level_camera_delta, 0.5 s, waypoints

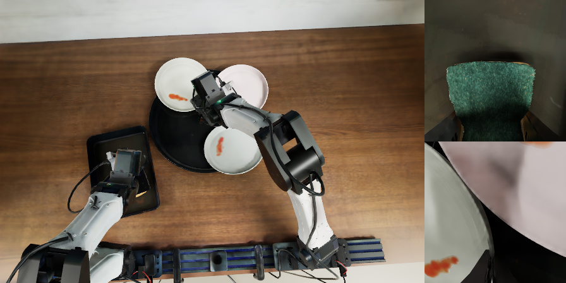R -36 907 473, -26 84 48, 58 54 -61, 3. L -241 908 224, -17 91 37, 92 1 39, 45. Camera 929, 0 93 36, 100 0 0

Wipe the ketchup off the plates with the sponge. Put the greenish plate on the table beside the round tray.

R500499500500500500497 L507434521501499500455
